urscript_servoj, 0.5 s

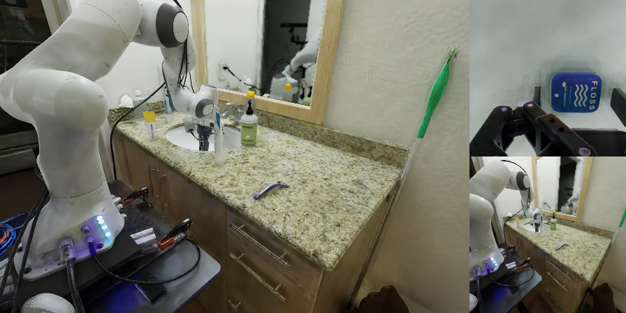R joints 15 49 9 -101 7 149 45, 582 283 -124, -6 16 -99, 51 85 11, 75. Camera -82 -566 382, 66 61 -44, 69 -73 1
servoj([0.2681, 0.8485, 0.1492, -1.7635, 0.1149, 2.6025, 0.7838])
rq_move(40)

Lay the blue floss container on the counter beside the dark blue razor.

servoj([0.2701, 0.8488, 0.1461, -1.7631, 0.1139, 2.6044, 0.7851])
rq_move(220)
